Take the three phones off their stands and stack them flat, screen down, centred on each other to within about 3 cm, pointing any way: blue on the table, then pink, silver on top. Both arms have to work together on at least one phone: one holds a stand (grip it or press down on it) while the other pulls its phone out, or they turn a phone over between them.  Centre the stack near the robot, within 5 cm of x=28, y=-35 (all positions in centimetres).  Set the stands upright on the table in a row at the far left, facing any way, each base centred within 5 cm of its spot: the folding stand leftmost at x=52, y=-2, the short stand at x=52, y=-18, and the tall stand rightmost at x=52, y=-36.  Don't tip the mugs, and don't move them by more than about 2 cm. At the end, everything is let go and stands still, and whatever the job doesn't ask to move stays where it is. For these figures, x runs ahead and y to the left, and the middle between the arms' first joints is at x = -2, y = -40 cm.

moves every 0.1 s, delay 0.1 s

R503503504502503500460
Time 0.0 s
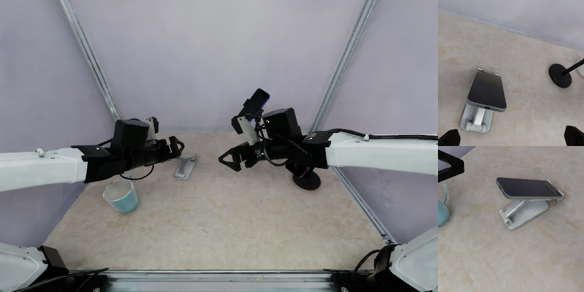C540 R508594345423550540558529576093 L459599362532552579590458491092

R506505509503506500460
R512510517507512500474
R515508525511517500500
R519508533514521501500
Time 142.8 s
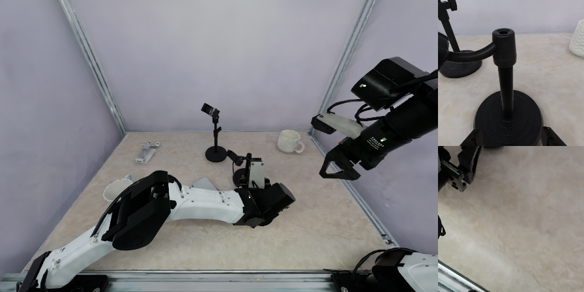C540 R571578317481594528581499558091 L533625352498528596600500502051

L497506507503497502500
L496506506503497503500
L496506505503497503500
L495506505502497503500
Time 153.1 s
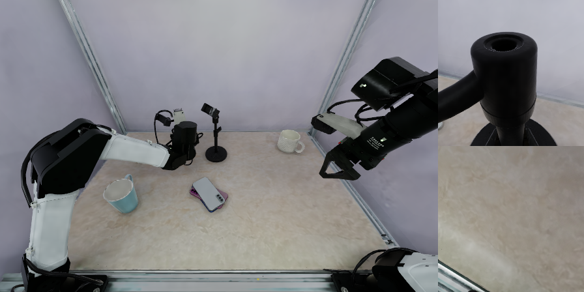C540 R571578317481594528581499558091 L461601399472515595595491530016

L476509519502510500490
L486509514502510500490
L484511515502510500490
L486513515502510500490
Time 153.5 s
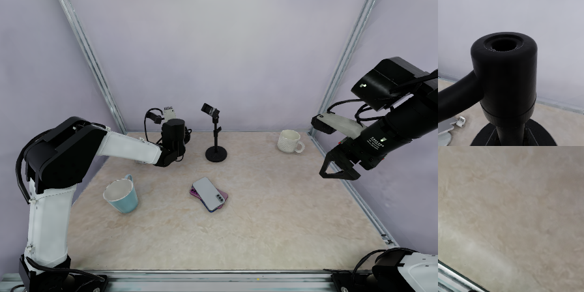C540 R571578317481594528581499558091 L448601406470514594594491532016

L493522512502511500490
L503531508501511500490
L509542505500511500490
L513553503499511501490
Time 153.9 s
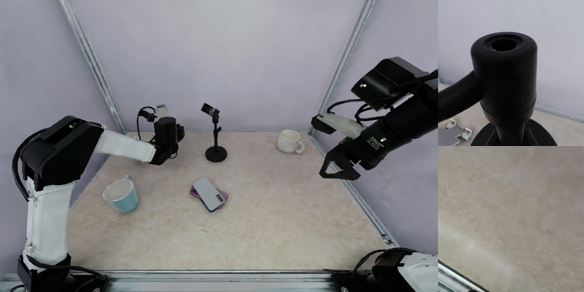C540 R571578317481594528581499558091 L444600408470511595594489531016

L515562502497511502490
L514566501495510503490
L512566497492510505490
L510560495491510505490
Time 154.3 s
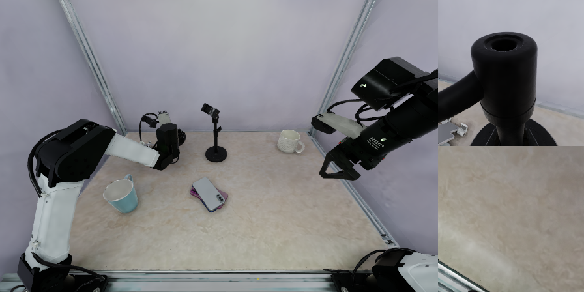C540 R571578317481594528581499558091 L444608409471511595595489530016

L510556493490510505490
L510549494491510504490
L510551494490510505490
L510554493489510505490
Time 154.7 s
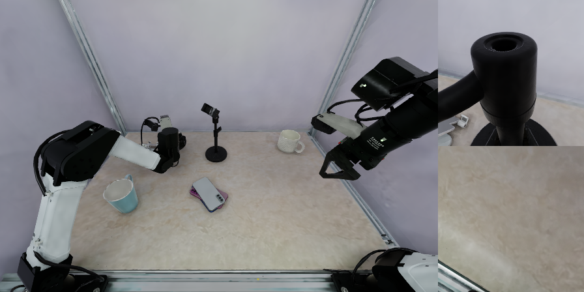C540 R571578317481594528581499558091 L444613408472514595595491529016

L509557492488510506490
L509559492488510506490
L508559491488510506490
L508558491488510506490
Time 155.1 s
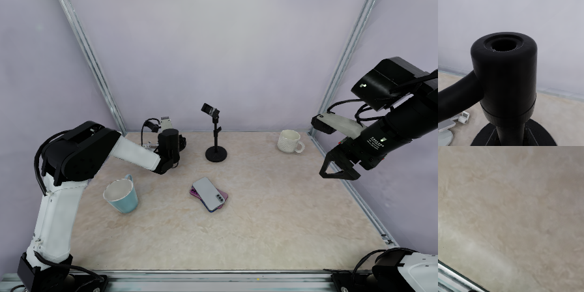C540 R571578317481594528581499558091 L444616408472516595596494529016

L508556491488510506490
L508554492488510505490
L508551493489509505490
L508549493490509504490
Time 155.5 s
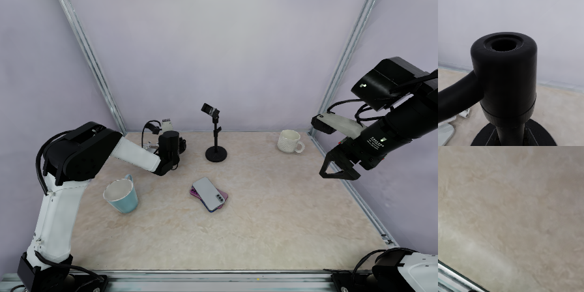C540 R571578317481594528581499558091 L444618407473519594596496528016

L508547493491509504490
L508546493491509504490
L508546493491509504490
L508546493491509504490
